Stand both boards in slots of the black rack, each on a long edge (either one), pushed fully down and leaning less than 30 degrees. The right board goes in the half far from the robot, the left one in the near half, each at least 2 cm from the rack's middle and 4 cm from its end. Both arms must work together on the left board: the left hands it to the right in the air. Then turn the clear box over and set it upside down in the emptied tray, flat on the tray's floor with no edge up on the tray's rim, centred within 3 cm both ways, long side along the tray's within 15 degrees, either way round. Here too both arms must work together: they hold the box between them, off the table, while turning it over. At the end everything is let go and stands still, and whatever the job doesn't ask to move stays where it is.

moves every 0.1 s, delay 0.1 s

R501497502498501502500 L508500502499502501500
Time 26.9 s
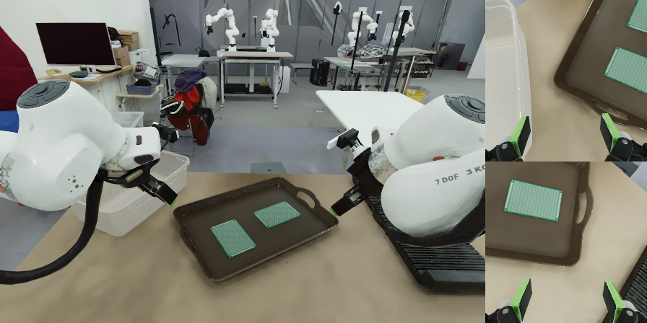C528 R564596380482584551579482558087e609486257 L453593383520585549585510448087e403489257

R503494504495502505500 L516500504497503502500
R505486509489505510491 L535500511493506505500
R507481512484507514491 L548500516490509507500
R508475516481507517484 L560505519488511508500
R509474518479508519492 L560509520488511508500
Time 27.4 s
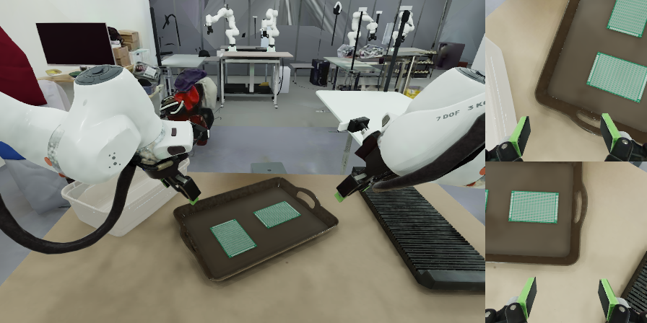C528 R568588385470589535587510549076e613487261 L472594387518592534575510435087e410491270

R509475519479509520485 L560517520489511509500
R509475520479509519491 L560520520489511509500
R509475519480509519484 L559524519488511509500
R509474520479509519492 L558523520488511508500
R508476518481508518486 L554520519489510508500
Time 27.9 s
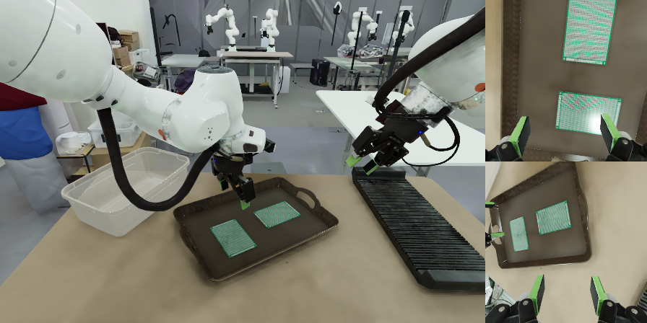C528 R573575394443581509581555519052e612488273 L504606396508599511558505419087e427501298

R508478516483507516494 L551519517491509507500
R505485511488505511492 L535512513494506505500
R504489508493503507500 L521506509496503503500
R500495504497502503500 L506499504498502502500
R500498501 L502498502
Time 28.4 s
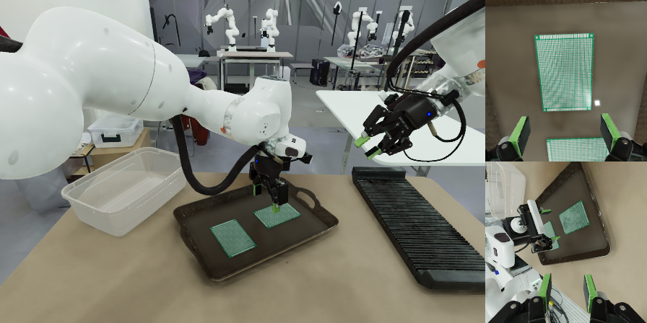C528 R576568399429571499571571500043e609490285 L520612401500600500549500413087e441517313

hold
hold
hold
L501507501
L502514501500499500500
L504524501
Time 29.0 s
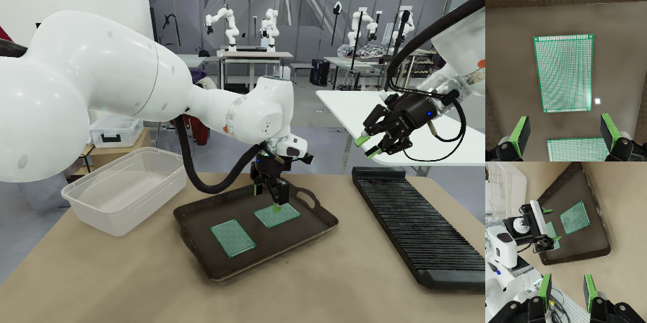C528 R576568399429571499571571500043e609490285 L520615401500600499549500413087e442519314

L504528501500498500500
L503523500
L501517501
L500509501
L500507500
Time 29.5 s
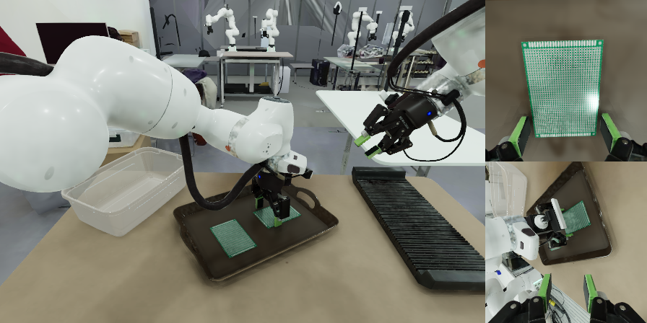C528 R576568399429571499571571500043e609490285 L521626401500600499551499414087e444523317

L501504500
L500503500
L500502500501500500466
L500502500501500500466
L500502499500500500468
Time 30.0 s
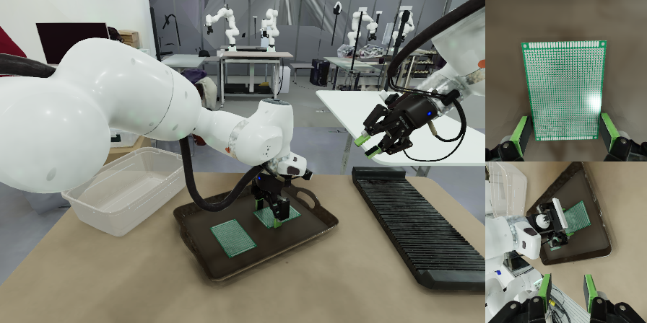C528 R576568399429571499571571500043e609490285 L521626401500600500551500414079e444523317

L500503499500500500473
L500498499499499499473
L500492499499498499473
L501478496497494496490
L503465494496490493490
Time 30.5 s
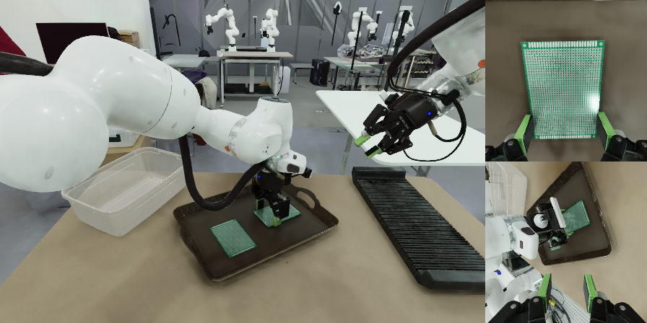C528 R576568399429571499571571500043e609490285 L522622401502600499555497416079e442520316

R494501500 L507461489492483487490
R489501500 L510464485490477482490
R475503500 L513467482489473479490
R466505501 L514467480488471479490
R458507501 L516467478488471479490
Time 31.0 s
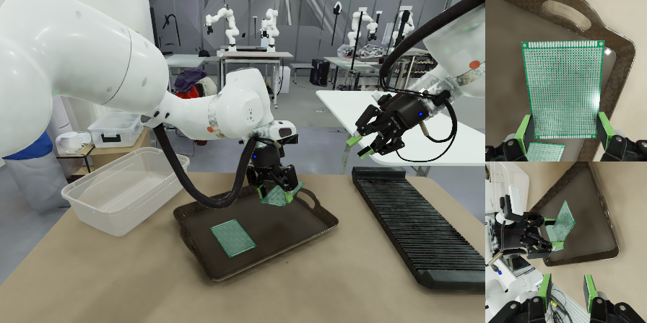C528 R567569399429570499570571500043e607490285 L528602394537592489579463451079e433510310

R457507501 L516467481489471478490
R460506501 L513469482490473480490
R463506501 L511471482490476482490
R475505502 L508480488493483487490
R485504502 L505488492496489492490
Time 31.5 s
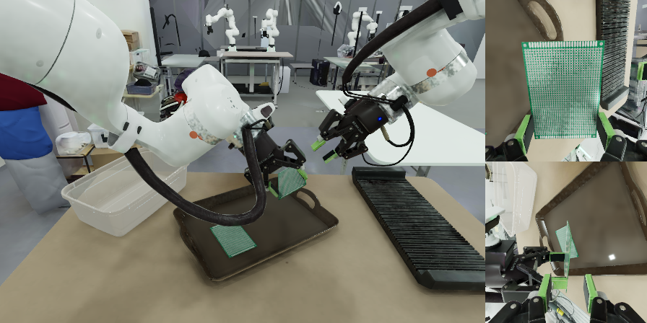C528 R547572398429571499571571500043e604491285 L535587386568573499573432497079e425500299

R495502502 L501496497499495496490
R498500502 L500498499
hold
hold
hold
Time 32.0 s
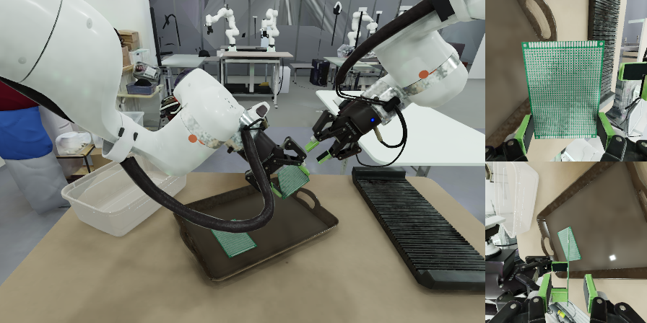C528 R545572399429571499571571500043e602491286 L536586386571571501571429501079e424499296

hold
R495505501500500500495
R491509500500500500495
R485516500500500500485
R482520500501500500489
R484518501501500500485
R488513500500500500494
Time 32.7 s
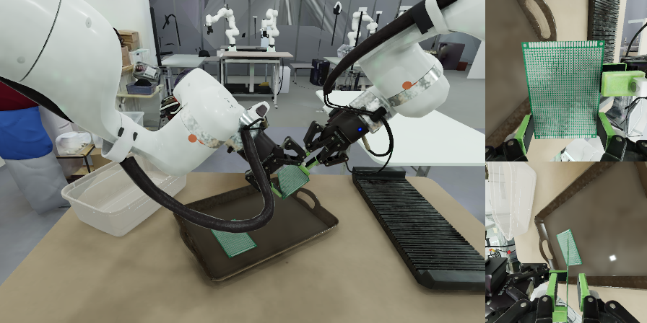C528 R538580399429571499571571500027e600492288 L536586386571570501570429501079e424499296

R495504500500500500473
R498501501501500500479
R499500501501500500481
R499501499500499500490
hold
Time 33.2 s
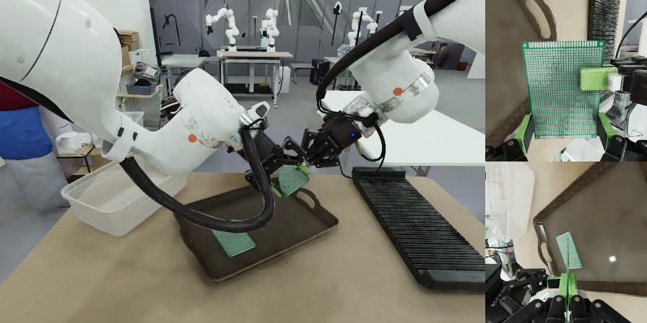C528 R537581399429571500571571500003e599493289 L536586386571571501571429501079e424499296

hold
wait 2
L500499500500500500514
L499498500500500500508
R502502500 L497496500500500500508
R504503501 L494494500
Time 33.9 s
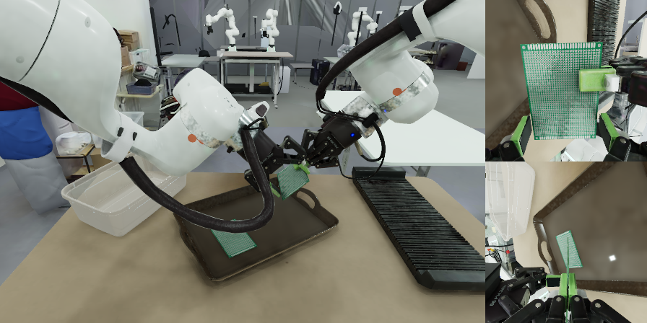C528 R537582398429571498571571501003e599493290 L535585386571570501570429500087e424498295

R515503503503495498497 L486497498498499503500
R523504503504490496497 L480498496497497506500
R536504506506483492497 L473510492496493513500
R542504508508478490497 L470521489495489519500
R546503509509476488497 L467534487494486524500
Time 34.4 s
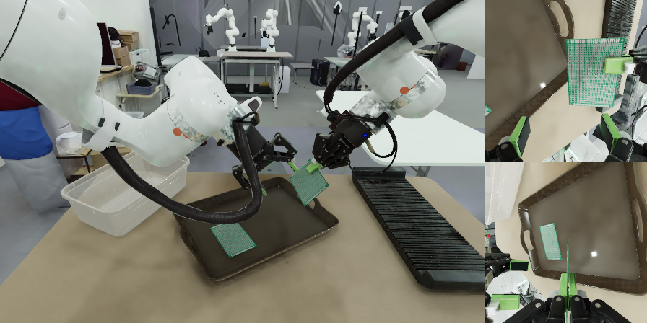C528 R551585400439579490575561526003e599495294 L524588383558581503581442512087e422496291

R548502509509475488497 L467537488494485525500
R547502509510474488497 L465539488494484526500
R547502510510474488497 L466537488494484526500
R548503510509475488497 L469534490494486524500
R548503509509475488497 L472531492495487521500
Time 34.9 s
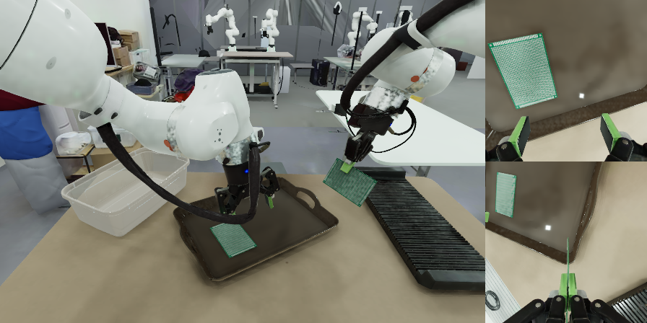C528 R576587405466592482562537570003e600498300 L507607375515599503590485540087e424496290

R548503509510475489497 L481521496497491515500
R547503509510475488497 L489513497498495510500
R547503509510474488497 L495505499499497504500
R547502508511474488497 L497503501
R544506507510477490497
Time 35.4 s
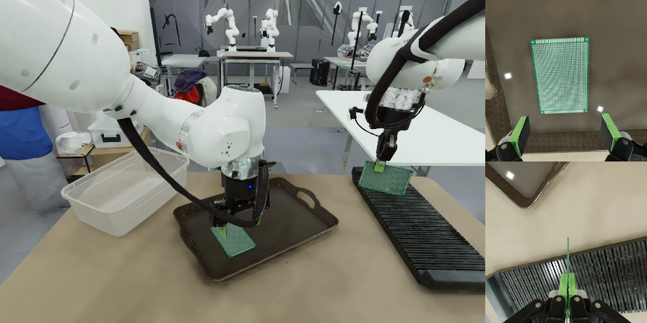C528 R602589410495599489524512596003e601498300 L501613374500600500587500549087e427498293

R541509506509479491497
R528516506507485493497
R517520504505491496497
R505517501502496498497
R502512501
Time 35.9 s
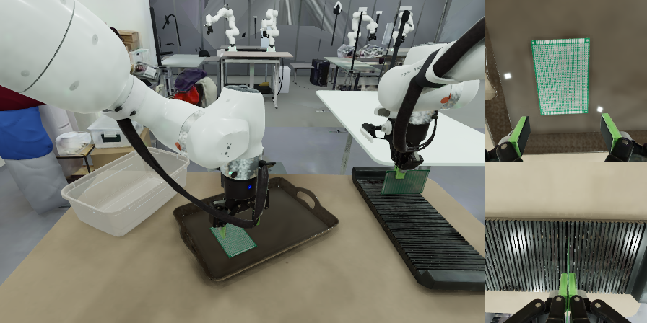C528 R615597412507600499501501600003e603496298 L501613374500600500587500549087e427498293

R500505502
hold
R499498501
R499498501
hold
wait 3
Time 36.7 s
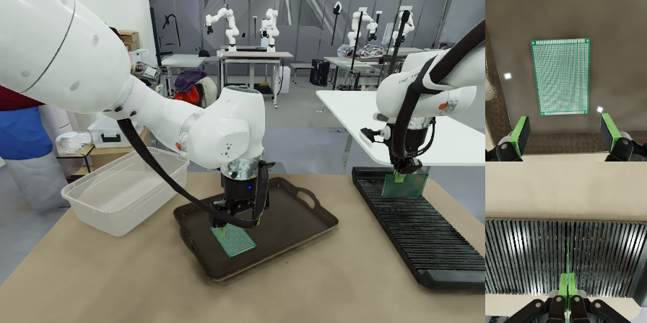C528 R615598412507600499501501600003e603496299 L501613374500600500587500549087e427498294

hold
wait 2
R501504496 L500506500
R501507492 L499513500
R502509490 L498523500
R502508491 L498527500500499500500
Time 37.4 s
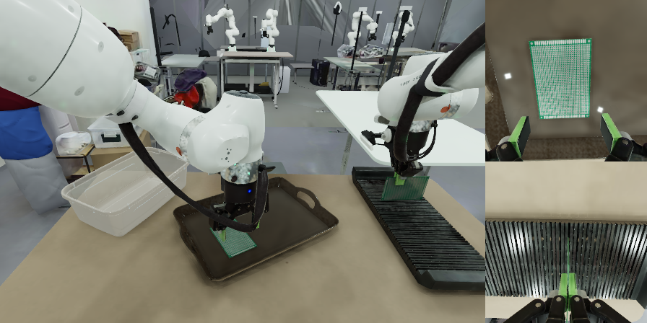C528 R615601410507600499501501600003e603496297 L501618374500600500587500549087e428499295

R502508491 L499523500
R501508491 L500516500
R500507495 L499508500
R500506499 L499506500
R500504504 L500504500
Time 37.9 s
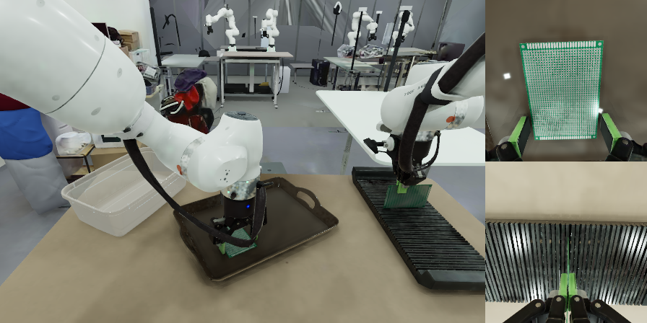C528 R615604406507600500501500600003e604495296 L500626374500600500587500550087e430501298

R500505506 L500503499
R500507504 L500502499500499500466
R500509501 L500502499500499500466
R501505500500501502497 L499502499500500500468
R502505498500501504497 L499503499500500500473
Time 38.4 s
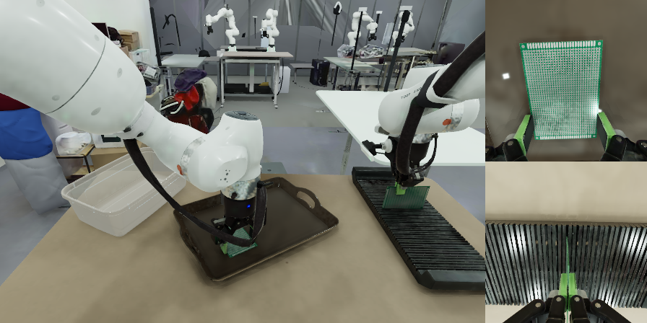C528 R616606407507600500502500600003e603496297 L501626374500600500586500551079e430501298

R503506499500500505497 L498503498499500500473
R503506499500499506497 L498503498499500500473
R502506499500499504497 L499503498
R502506499 L499503498
R500505499 L498503498
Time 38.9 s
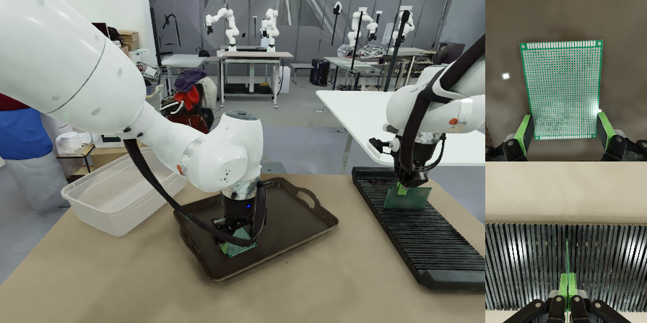C528 R617606407499600500502500600003e605495297 L501626374500600500586500551079e430501298

R499505498 L498503498
R500505498 L499503498
R500505498 L499503498
R499505499 L499503498
R499505499 L499503498
R500505499499500499514 L499498498500501500490
R500505499499500499507 L499492499
R500502499499500500530 L503477498501504494490
R500496501500500500522 L507464498502506490490
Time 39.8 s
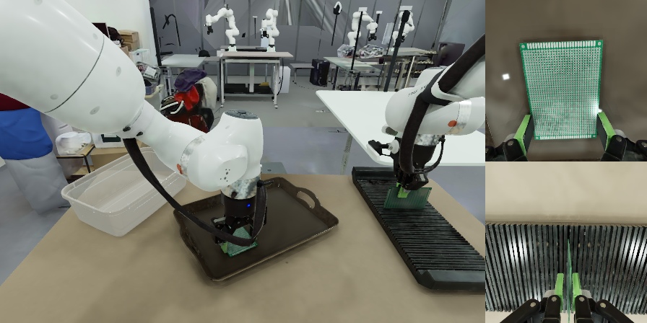C528 R617607407500600500502500600011e605495297 L502622375503600501588497548079e428500295

R500484500500500500535 L515457496504511482490
R500476499500500500527 L524458495506515477490
R494466497498503501519 L530460494506517472490
R494479497498503501510 L517476495504511483490
R491479498497504501500 L520477497504511483490
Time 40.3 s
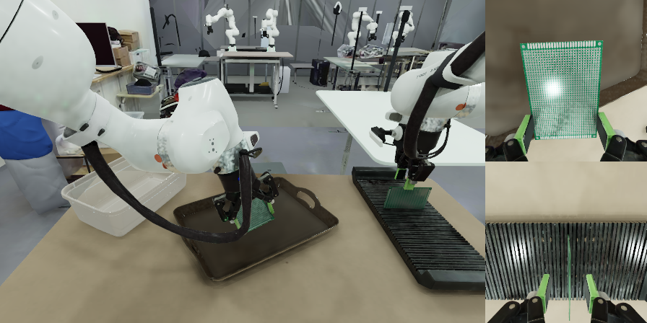C528 R615595406498600499504501600048e606494294 L513602373539592505588461526079e422494285

R495490499498503501500 L517482498504509487490
R478485495495511505500 L521473497504510481490
R462487489492520508500 L523468496506514478490
R449485487489523510500 L522470497505512479490
R448485487489525511500 L513482498502508487490
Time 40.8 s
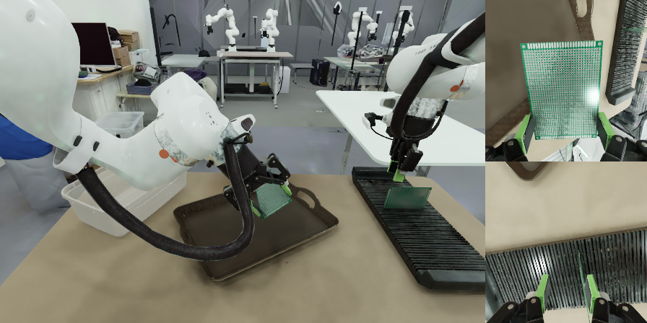C528 R600588402487599490530514594047e605493293 L525588372568574502574432504079e420493283

R450489487489525512500 L505493499501504495490
R449489487489525511500 L503497499
R447487487489526511500 L500501499
R448487486489526511500
R449488485489525512500
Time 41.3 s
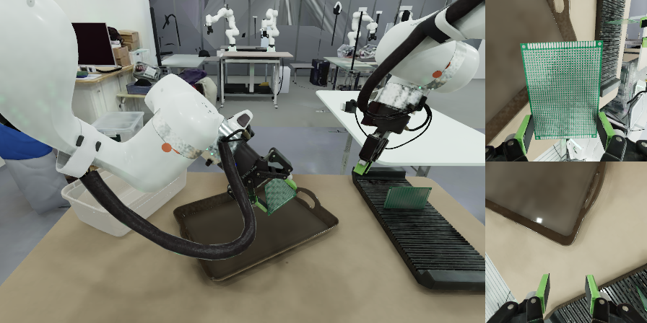C528 R573582395459590484565541564047e604492290 L526587372571571500571429501079e420493283

R448489486490525512500
R448489487490526511500
R448489486490526511500
R450489487490525511500
R453490488491523510500
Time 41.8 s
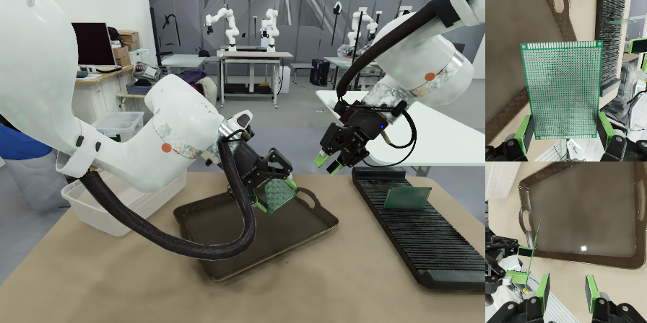C528 R545575388436576492574565518047e605489282 L526587372571571500571429500079e420493283

R467493492494516507500
R479495495496511505500
R492498499498505503500
R497500500
hold
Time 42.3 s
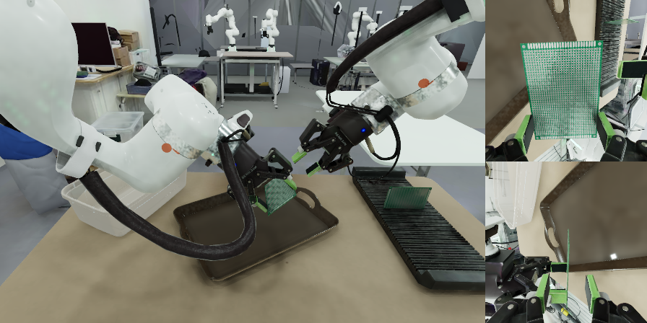C528 R535573385429571499571571501047e605488276 L526587372571571500571429500079e420493283

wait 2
R495504501500500500491
R491509500500500500491
R484516500500500500482
R481519500500500500489
R484517500500500500485
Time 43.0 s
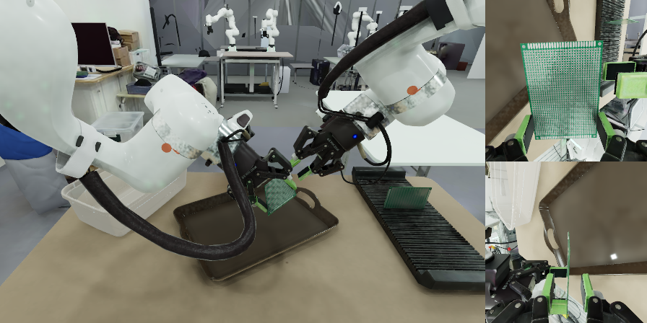C528 R530579385429571499571571501028e603489278 L526587372571571500571429500079e420493283

R488512500500500500494
R495504500500500500474
R498501500500500500479
R499500500500500500481
R499500500500500500490
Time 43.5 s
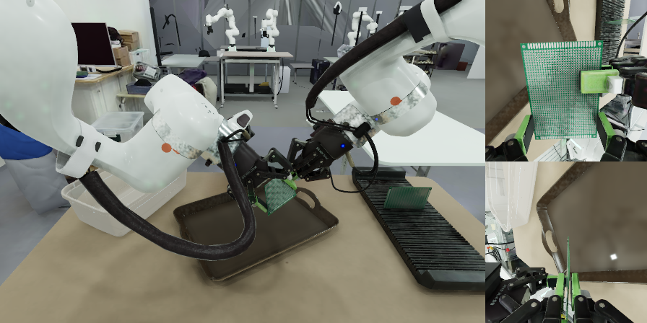C528 R527582385430571499571570501003e601489281 L526587372571571500571429500079e420493283

hold
hold
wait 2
L499499500500500500514
L499499500500500500508
R501502500 L496496500500500500508
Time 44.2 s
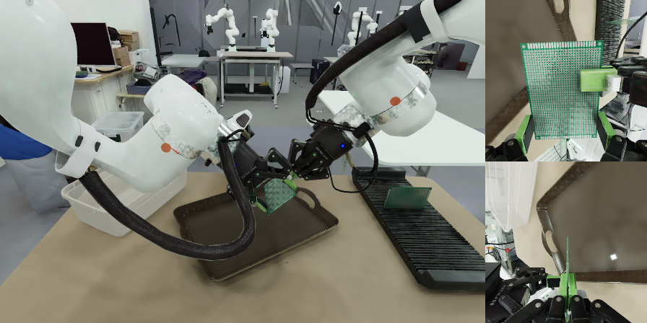C528 R526582385430571499571570501003e601489281 L526586372571571500571429500084e419492282

R504503500 L494494500
R516505500502495498497 L481490501499498502500
R527506499504490496497 L470489502498495503500
R542506497506483492497 L452492504496491507496
R550505497508477490497 L442497504494488509500
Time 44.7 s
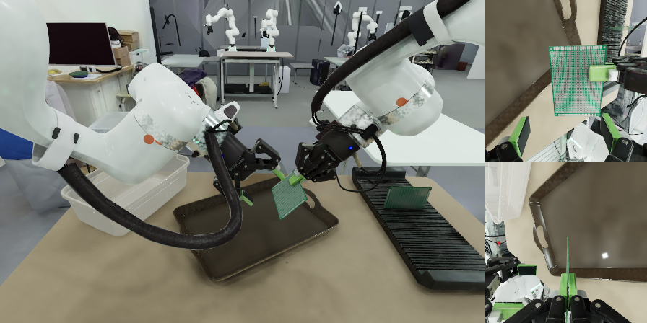C528 R536585384435575494574565516003e602490281 L514582373568573504573432508086e416491275

R555504497509475488497 L434501506493485511492
R556504497509474488497 L433502507493484511500
R555504496509474487497 L432504507493484512492
R555504496509474488497 L433503507492484512500
R557504497509474488497 L432502507492483512493
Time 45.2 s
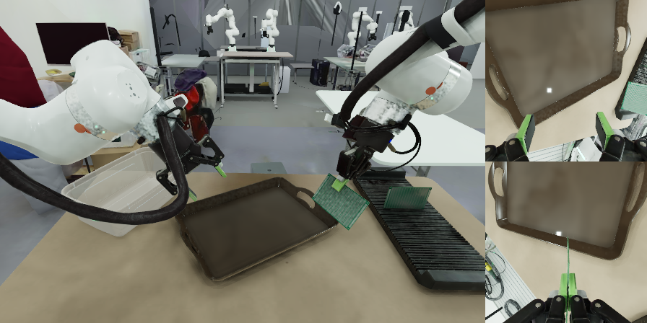C528 R565587383459590483566542562003e605489282 L478583378549586511578451539073e410489264

R557504495509475488497 L432502507493483512500
R557503495509475487497 L432503507493484512492
R556504495510474488497 L433503507492484512495
R557505496510474488497 L433502508492484512492
R557505496510475488497 L433501509493484512500
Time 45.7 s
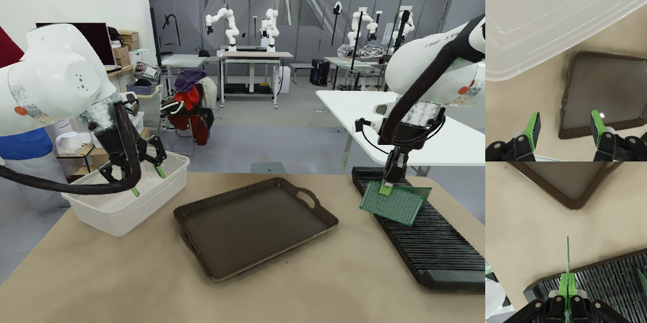C528 R594589382489598487534516593003e609488277 L442585381526596510569474568064e409489261

R552507495509477489497 L433502509493483512493
R547510495509479490497 L433503509492483512500
R534517497506485493497 L438502509493485511492
R522522498504491495497 L442501509494486510500
R509520499501496498497 L461501506495490507500
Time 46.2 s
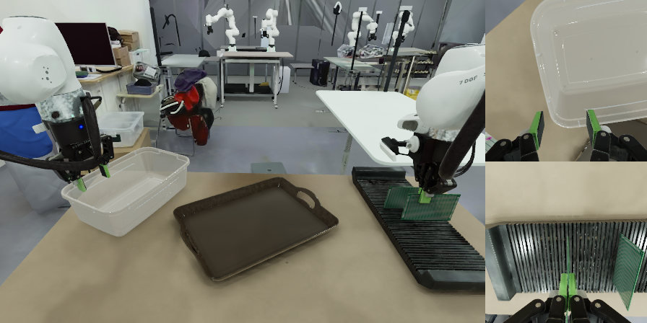C528 R614596381506600499503501600003e612487270 L408586385504600503548495588053e408489266

R504515499 L475501504497494505500
R502505500 L491500503499498502500
R502501500 L496500501
R502500499
R502500499
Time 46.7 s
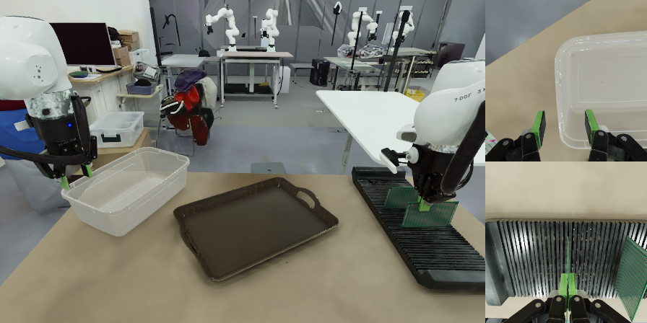C528 R615600381507600499502500600003e612487272 L401586386500600500544500590053e407489270

hold
hold
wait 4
R501503497
R501507496
R502509495 L500505498
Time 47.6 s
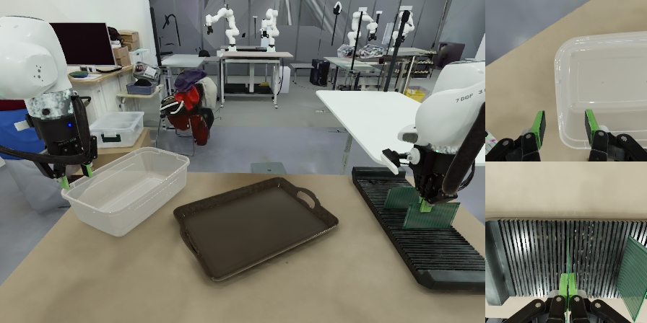C528 R616601380506600499502501600003e612487272 L401586386501600500544500590053e407489270

R502509496 L501511495
R502507498 L502523493500499501500
R501506501 L502529492
R500504504 L501530495501499500490
R501504506 L500527498501499500490
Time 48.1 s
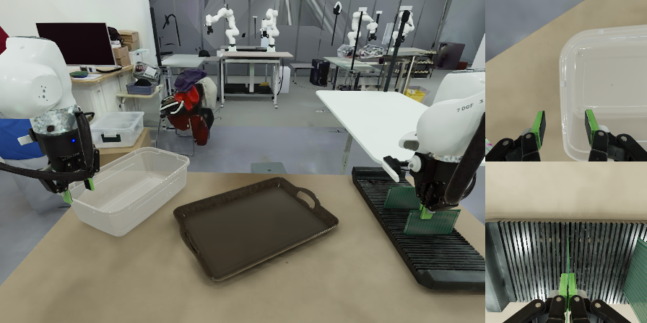C528 R616604379506600499502501600003e612487272 L402597383500600499543500590051e407489271

R500506504 L500519500500500500489
R500508502 L500513500
R501507500501500501497 L500505501501500500460
R501505499501500503497 L500502500501500500461
R502506499500500505497 L500501500501500500463
